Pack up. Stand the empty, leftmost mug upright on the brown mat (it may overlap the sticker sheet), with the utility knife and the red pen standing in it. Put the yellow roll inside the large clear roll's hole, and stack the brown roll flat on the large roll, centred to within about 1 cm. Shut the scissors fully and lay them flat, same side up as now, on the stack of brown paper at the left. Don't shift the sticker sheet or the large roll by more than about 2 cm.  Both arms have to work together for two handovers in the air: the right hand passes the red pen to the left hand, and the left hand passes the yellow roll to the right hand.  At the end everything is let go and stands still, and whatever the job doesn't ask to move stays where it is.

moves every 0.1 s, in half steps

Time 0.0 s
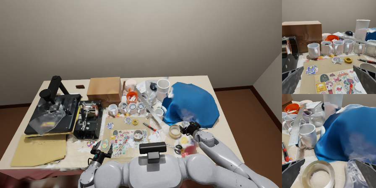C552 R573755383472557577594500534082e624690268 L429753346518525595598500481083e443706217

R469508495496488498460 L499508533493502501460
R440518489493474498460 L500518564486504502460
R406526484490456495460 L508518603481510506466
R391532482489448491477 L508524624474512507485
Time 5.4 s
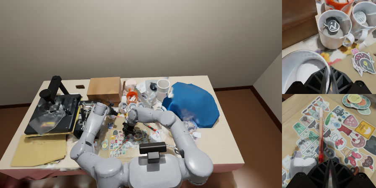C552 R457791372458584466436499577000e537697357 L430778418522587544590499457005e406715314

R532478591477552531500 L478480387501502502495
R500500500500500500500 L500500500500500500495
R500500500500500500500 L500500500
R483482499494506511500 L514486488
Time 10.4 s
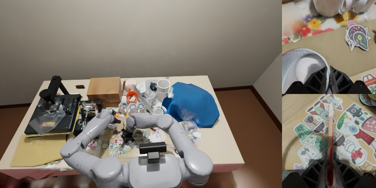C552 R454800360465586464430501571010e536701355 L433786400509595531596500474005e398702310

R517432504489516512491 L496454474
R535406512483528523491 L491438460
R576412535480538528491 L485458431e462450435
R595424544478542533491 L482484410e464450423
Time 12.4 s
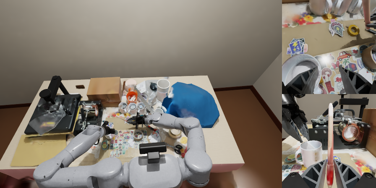C552 R458768395402521505506501600010e572712353 L433770377531581550595479475035e388683281

L512442519533488447500
L512454519532488448500
L518458527530490447500
L524462530529490445500
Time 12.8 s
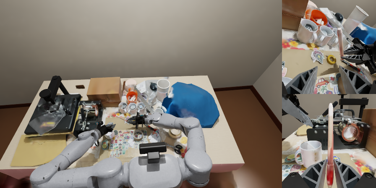C552 R458768395402521505506500600010e572712353 L437759382552552568583452473035e388680276

L526468533524492455500
L528476529516494464500
L517486520510496481500
L507500505
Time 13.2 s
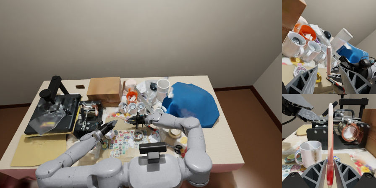C552 R458768395402521506506500600010e572712353 L442753388559527576570436469035e388685281

hold
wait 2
L511504512
L521506524
L529506533
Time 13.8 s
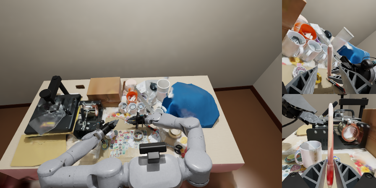C552 R458768395402521506506500600010e572712353 L445755391558528576570435470035e388688284

L529506539
L525502534
L519498528
L510494518503500500464
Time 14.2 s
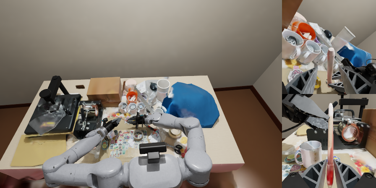C552 R458768395402521506506500600010e572712353 L449757396559527576570435470028e389692288

L505492512503500500464
L501492507503500500479
L500492506503500500490
L500492506503500500490
L500492506503500500490
L500494506
L498494504
L500496503
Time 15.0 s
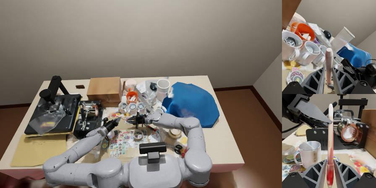C552 R458768395402520506506500600010e573711353 L449757397559527576570436469010e389692289

L500496503
R499502496 L500496503
R499502496
R499502496
R500502497500498500525
R502502496500498500525
R520498498500500500518
R538492501 L500508494
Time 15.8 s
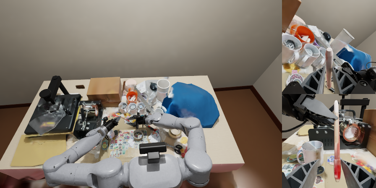C552 R460768394402520504505501600034e575710352 L449755398558526577570436468010e389691288

R568494507500512479495 L485494489494490511490
R584496511500522460495 L470480481492478521490
R584498514499528450500 L456460474491468532490
R577512515497530445500 L448454471486460539490
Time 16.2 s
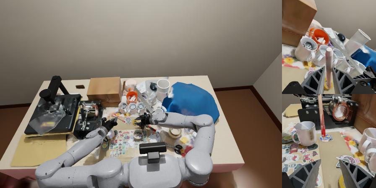C552 R474771395413546517519500598030e588700351 L443753395541539583583446485010e388685282

R563516511492528446500 L450452470482458537490
R556520515489530445500 L451460468479458537490
R547524514487530445500 L451472468474458534490
R539526514485528447500 L451484468471458531490
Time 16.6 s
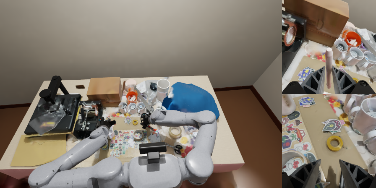C552 R489779397451583527543496590030e587692354 L427747387493562578593476528010e388680277

R534532515482526449500 L451504471470460526490
R537538518478528450500 L455522473466460522490
R533536519480524459500 L470544484474468515490
R526536517484518469500e425486521 L490560498481478509490
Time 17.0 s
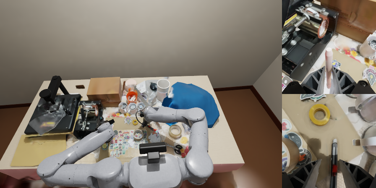C552 R498786399483597520555492583030e575692358 L419751382466572560585496553010e388686287

R513522512491510484500e449474515 L498580494487490503490
R503500516503502495500 L503588495
R498492510 L499586490e508538506
R498496504e488474505 L501582489e510540505
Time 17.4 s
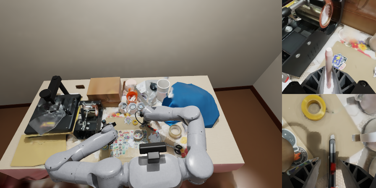C552 R499790400491598517558492581030e569689360 L418768382462574555582500557010e390694293

R500496506e484468506 L501560492
R499492508 L499542493
R500498506 L499524496498500501518
L502516493498500501518
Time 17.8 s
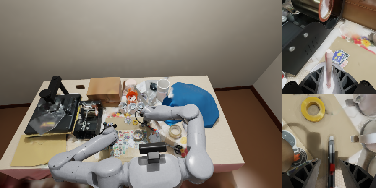C552 R499789400491598518558491581030e567686361 L418774382462575555582500557014e391698294

Re483472505 L507498486498500501513
Re480468504 L511486477
R501494504 L516468470
L518454469
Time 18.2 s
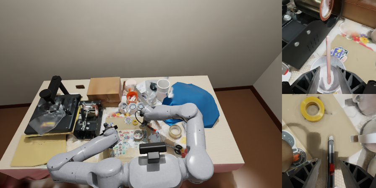C552 R499789401491598518558491581030e565683361 L421770377461575554582501557027e391696292

L502430490
L487416509
Re483478502 L465402533
Re481476503 L456400547
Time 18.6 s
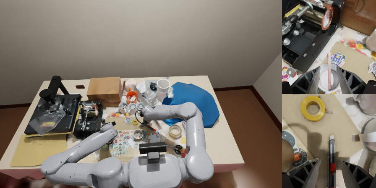C552 R499789400491598517559491580030e564681361 L418754379462576553583501556027e389690290

L445400556
L442406559
L453424549
L462438539
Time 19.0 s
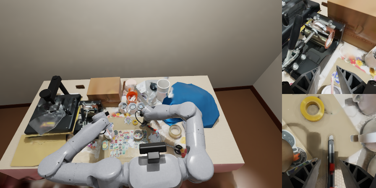C552 R499789400491598518558491581030e563680362 L409738389462575554582501557027e389687290

L483468520
Re489488502 L492488507
Re490490501
hold
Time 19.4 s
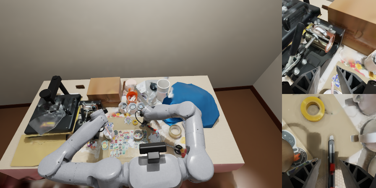C552 R499789400491598517559491581030e562679362 L407735391461575554582501557027e389686291

hold
hold
R498518507
R496534514
R496548514
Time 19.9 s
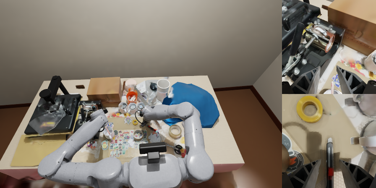C552 R499793402491598518558491581030e560681362 L407735391461575554582501557027e389686291

R495554510
R495546504
R497536503
R498520501500500500471
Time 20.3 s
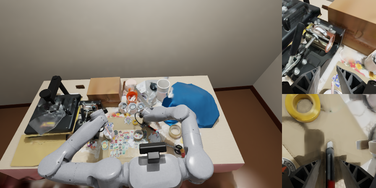C552 R498801403491598517558491581022e556687362 L407735391461575554582501557027e389686291

R500508500500500500471
R501502502500500500485
R501502502500500500487
R501502502500500500487
R501502502500500500487
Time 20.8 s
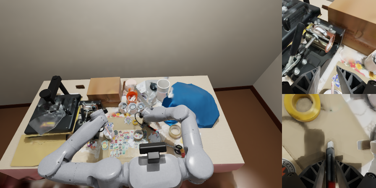C552 R498801403491598517558491581014e556687361 L407735391461575554582501557027e389686291

R500486500
R500472500
R479440500508502512490
R458418497514502522490
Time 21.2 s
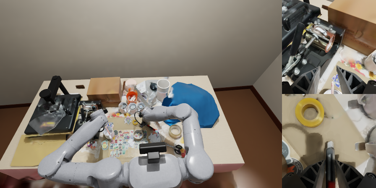C552 R495794403486597521559492580014e559683362 L407735391461575554582501557027e389686291

R433408487518502530490
R417408485521504533490
R411410480522504534490
R413410480523504536490
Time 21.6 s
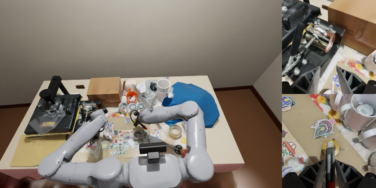C552 R480778401467588534563493577014e565678361 L407735391461575554582501557027e389686291

R414412477525502537490
R412412479526502536490
R404422475526504536490
R396434469526502536490
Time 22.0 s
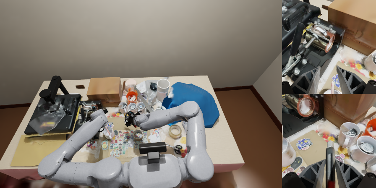C552 R459757398446564554568495573014e563679361 L407735391461575554582501557027e389686291

R388452460525500534490
R382464460525502534490
R378478458525502534490
R374490456523500533490e396574479
